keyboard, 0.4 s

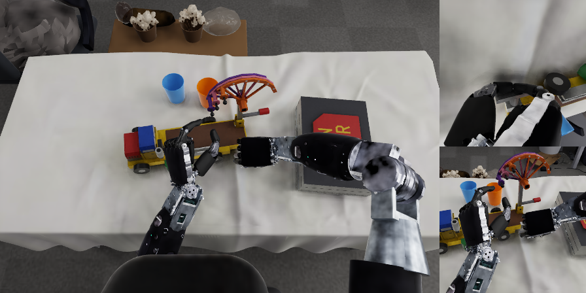R 71 759 307, -34 89 31, -94 -30 -17, 0, tips 27 31 139, 16 53 137, 2 26 75, -14 30 76, -32 34 79. L -29 572 308, 51 -25 83, -71 -66 23, 31, tips -16 22 141, -5 76 137, 6 33 70, 22 35 69, 39 39 69. Camera 772, 0 91 42, 100 0 0

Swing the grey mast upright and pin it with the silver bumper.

L> f5 w17 k9 q1 l7 x1
